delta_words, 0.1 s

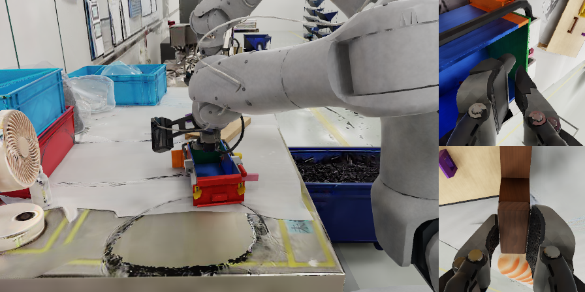R -9 326 1217, 10 99 6, -77 3 63, 24. L -35 321 820, -14 67 73, -13 -75 65, 0. Camera 400, 0 38 93, 100 0 0

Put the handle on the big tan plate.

R right 4 up 6 near 29 tipaway 2 ccw 5 tipright 1 close 24 L right 0 tipaway 0
